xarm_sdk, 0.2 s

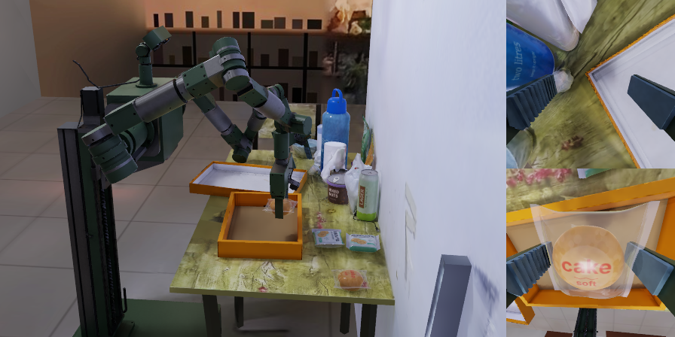R 431 -111 101, 2 10 -100, -11 -99 -10, 84. L 477 389 80, 33 -4 -94, -65 -73 -20, 86. Camera 516 -1777 835, -10 93 -34, 99 10 0
right.set_servo_cartesian([431.3, -111.1, 101.3, -174.4, -0.4, -6.2])
right.set_gripper_position(832)
left.set_servo_cartesian([476.6, 389.0, 80.0, -168.1, -15.3, -44.6])
left.set_gripper_position(849)

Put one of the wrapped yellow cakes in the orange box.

right.set_servo_cartesian([426.6, -50.1, 99.7, -174.4, 0.0, -1.0])
right.set_gripper_position(798)
left.set_servo_cartesian([476.6, 389.1, 79.8, -168.1, -15.3, -44.5])
